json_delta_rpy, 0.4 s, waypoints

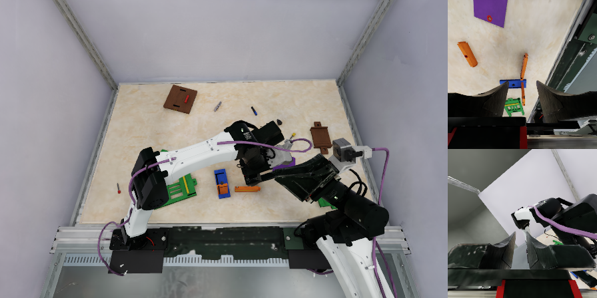R 91 -137 377, 33 80 50, 81 2 -58, 24. L 192 -95 129, 1 -32 -95, -98 -20 5, 65. Camera -108 -19 862, 48 3 -88, 0 -100 -3

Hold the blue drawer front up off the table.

{"right": {"position": {"x": 0.3, "y": -0.1, "z": 0.0}, "rotation": {"roll": 0.0, "pitch": 0.1, "yaw": -0.1}}, "left": {"position": {"x": 12.0, "y": 41.6, "z": -2.0}, "rotation": {"roll": 13.4, "pitch": 9.1, "yaw": 28.6}, "grip": 0.75}}
